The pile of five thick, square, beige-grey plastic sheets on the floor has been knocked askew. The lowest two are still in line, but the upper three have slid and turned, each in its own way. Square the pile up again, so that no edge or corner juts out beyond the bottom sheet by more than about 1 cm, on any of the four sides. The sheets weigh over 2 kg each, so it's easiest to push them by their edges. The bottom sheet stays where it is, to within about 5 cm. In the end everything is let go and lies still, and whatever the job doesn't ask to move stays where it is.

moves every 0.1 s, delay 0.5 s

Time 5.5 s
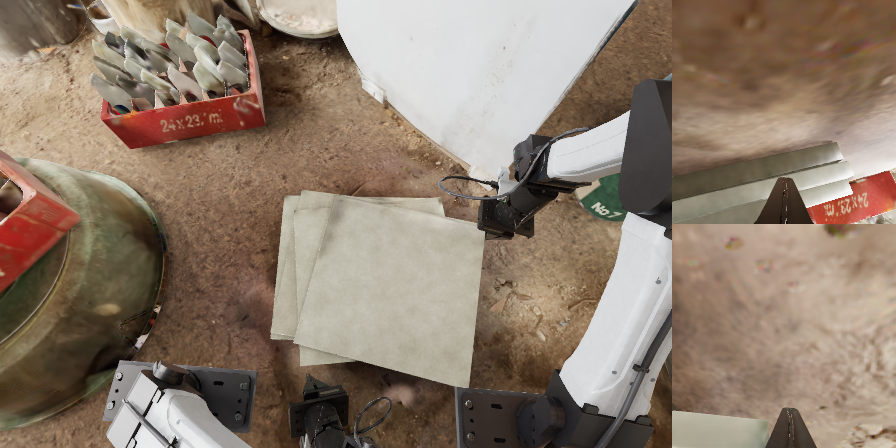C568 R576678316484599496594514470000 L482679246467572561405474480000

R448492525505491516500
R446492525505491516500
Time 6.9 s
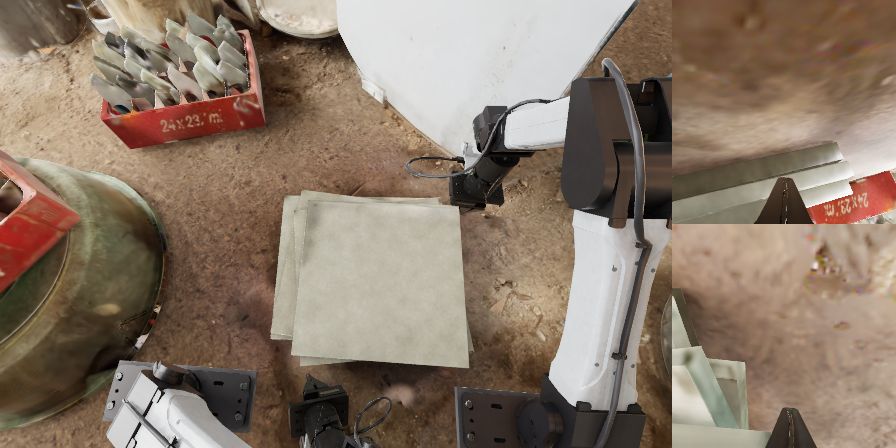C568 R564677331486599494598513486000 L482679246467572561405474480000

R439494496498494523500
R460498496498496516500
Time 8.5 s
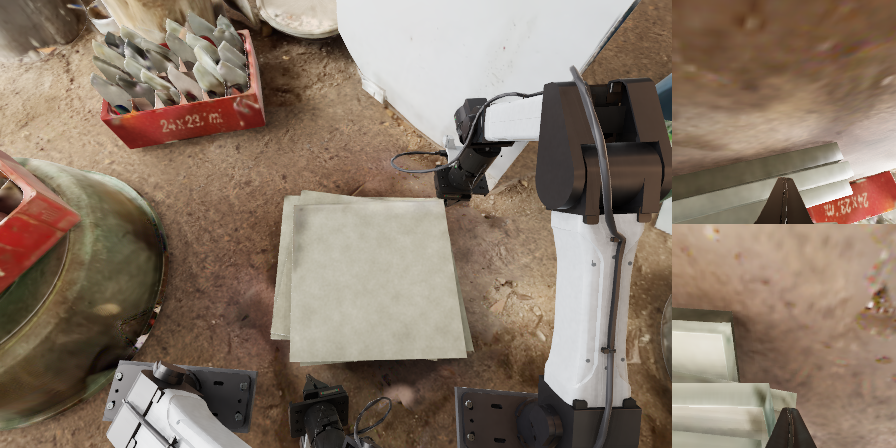C568 R557678335485599492599515494000 L482679246467572561405474480000

R500501497
R500500498
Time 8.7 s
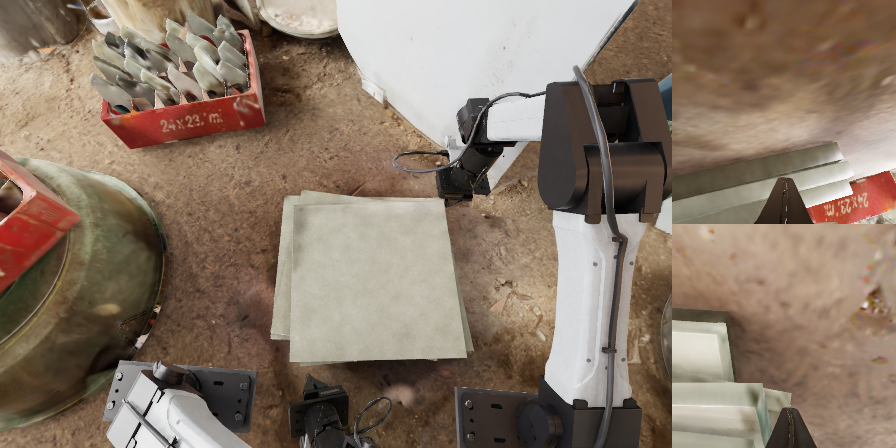C568 R558678335485599492599515494000 L482679246467572561405474480000

R500501497
R500500498
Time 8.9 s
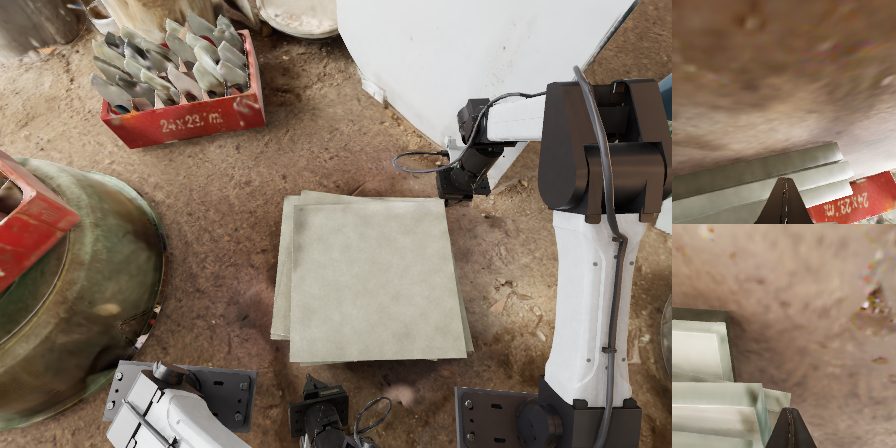C568 R558678335484598492599515494000 L482679246467572561405474480000

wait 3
R502500491498504497500 L501501510
R503500481496508494500 L502502520
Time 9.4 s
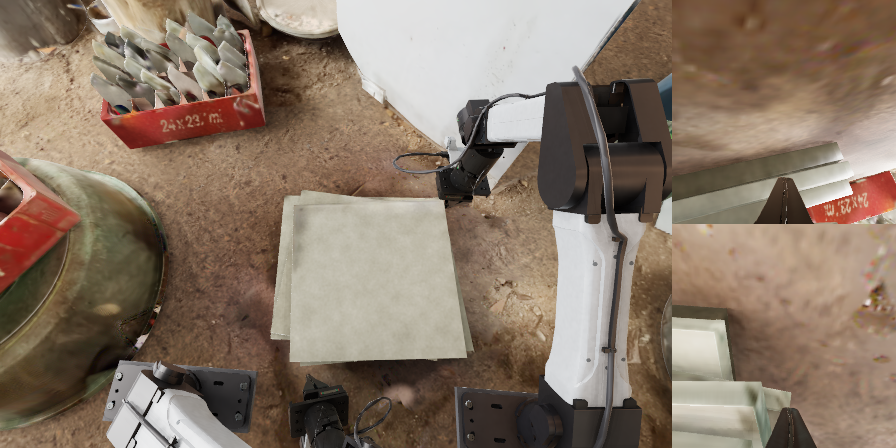C568 R558679335484598491599515494000 L482679246467572561405474480000

R509498467494518494500 L501500523
R516494460493527494500 L496497524502502503500
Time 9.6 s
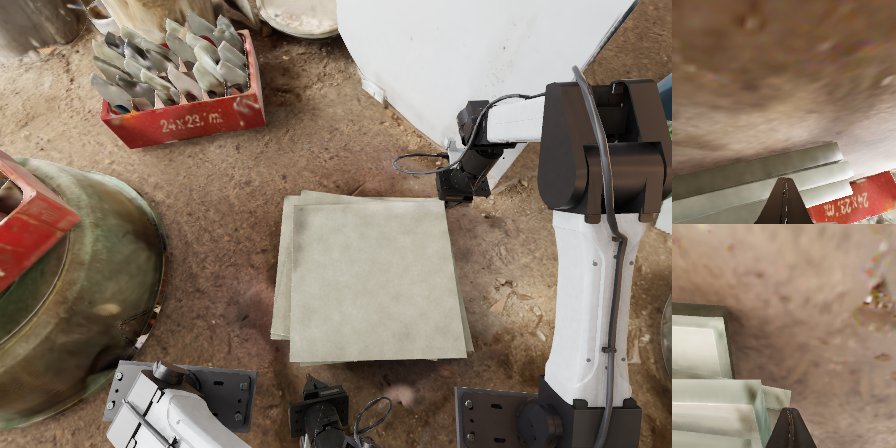C568 R558679334484598491599515494000 L482679246467572561405474480000

R520493453491533496500 L496495520503503503500
R523486465495537498500 L497494519504504503500
R521482472498538499500 L496489523509505503500
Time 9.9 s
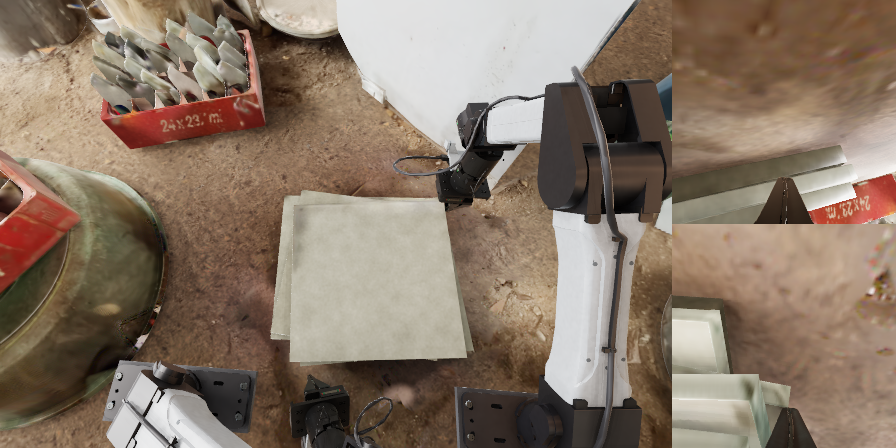C568 R558680332484598489599515493000 L483680246469574560405476480000

R516484471497538502500 L493482531514506504500
R511487467496538504500 L492475539520508505500
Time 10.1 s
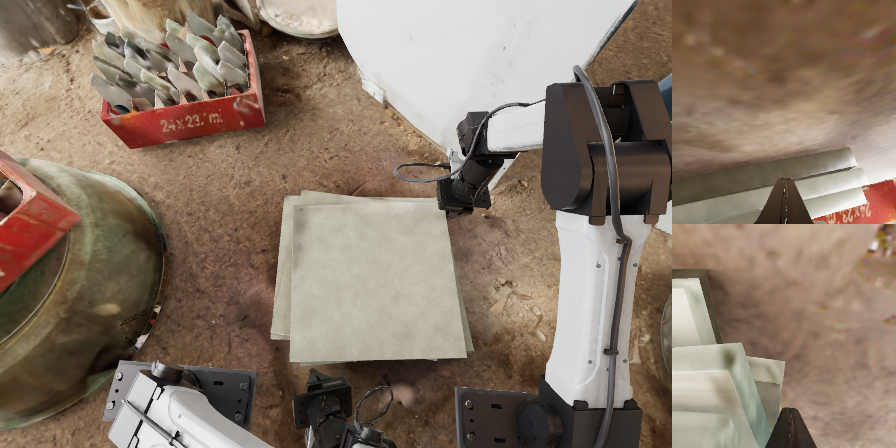C568 R558681324485598485598513485000 L483680250468574559405477478000

R508489466495538505500 L490469547525510506500
R505489466494538506500 L490463553529512506500
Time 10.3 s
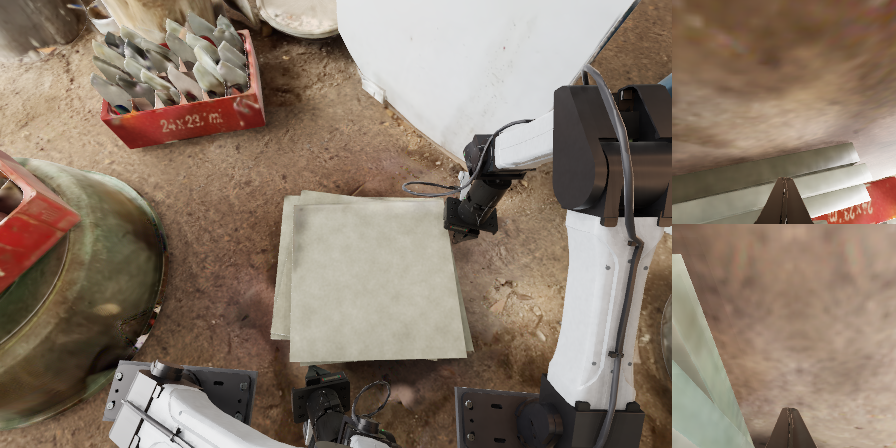C568 R562683312484596478595509468000 L483680251468574559405476479000

R503490468494537507500 L489458558533514507500
R501492468493537507500 L488458560533515507500
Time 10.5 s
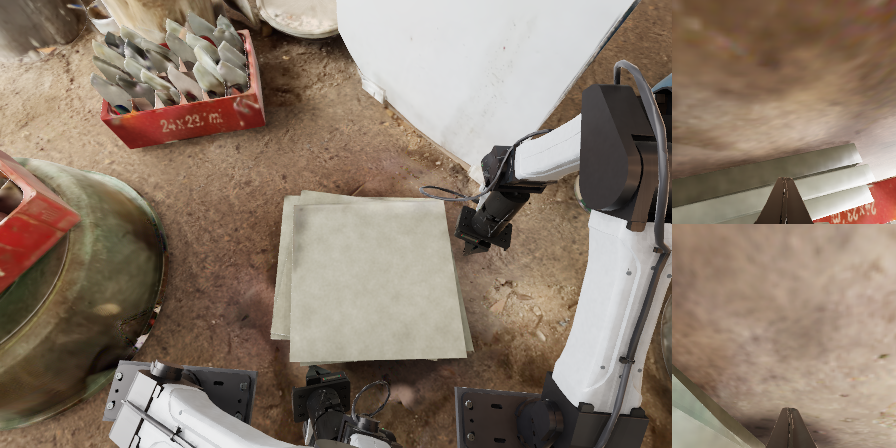C568 R566681305480596478587507451000 L483680251468574559405475480000

R499494468492537508500 L487458562533516507500
R496496469491536508500 L488458562532517506500
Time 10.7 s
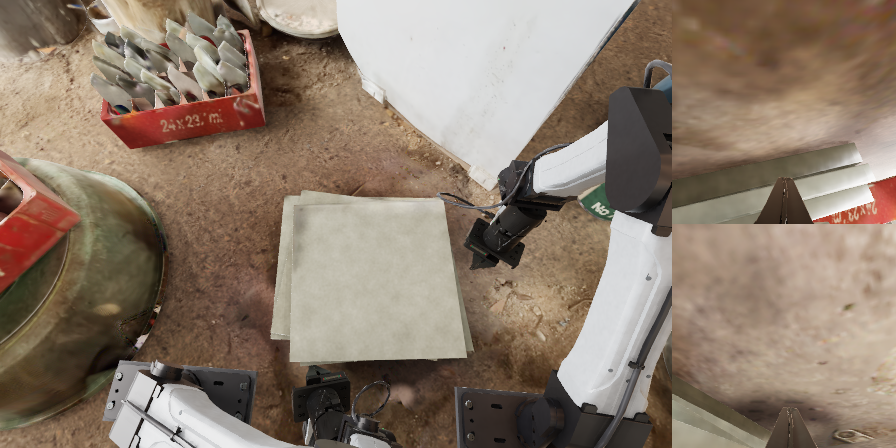C568 R569681297474594478576506435000 L483680251468574559405475481000

R495498469490536508500 L491459559531517505500
R493502471489531508500 L493459558530516504500
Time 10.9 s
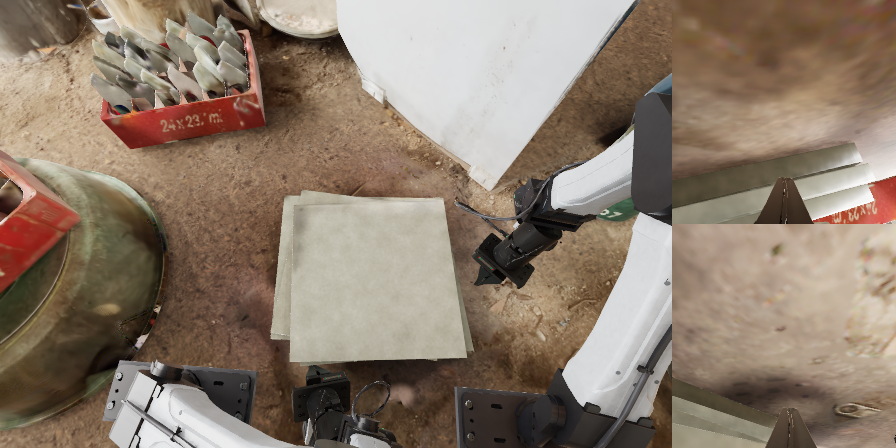C568 R570681288467592478561504421000 L483680251468574559405475481000

R491506471488527509500 L493458557530516503500
R492508478490520507500 L494457557531515503500
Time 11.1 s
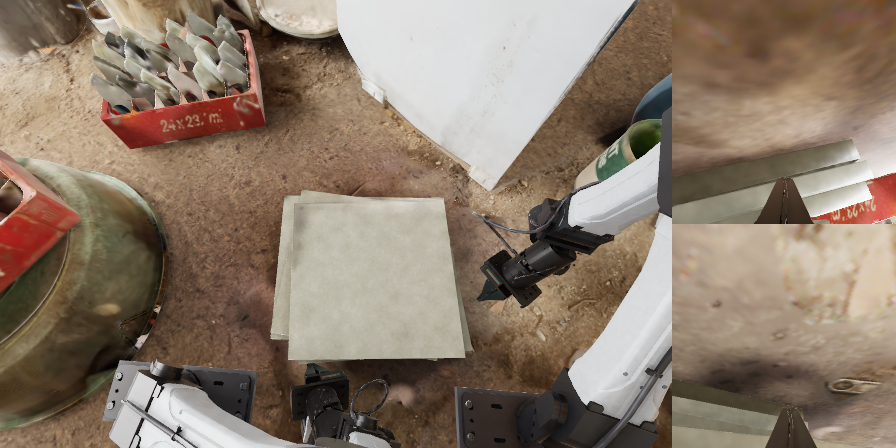C568 R570681280459589480545501411000 L482680253468573560405474481000

R500500500500500500500 L500500500500500500500
R500500500500500500500 L500500500500500500500
